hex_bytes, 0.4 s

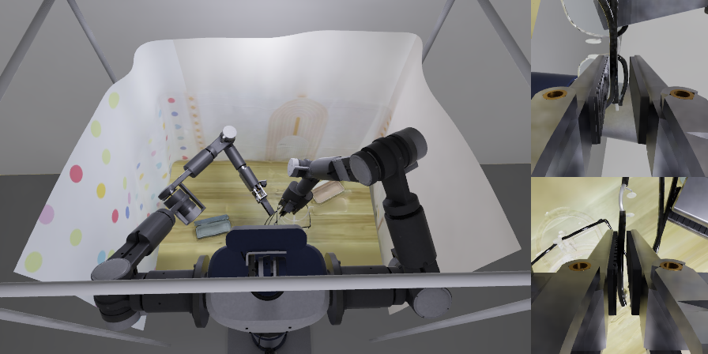R 58 1156 519, -28 96 2, -83 -26 49, 6. L 6 1149 519, 54 29 -79, 14 -96 -26, 14. Camera 1419, -1 86 51, 100 1 0

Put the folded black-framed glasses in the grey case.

800800800800800800FFF80380A8607FA8057FCCC2
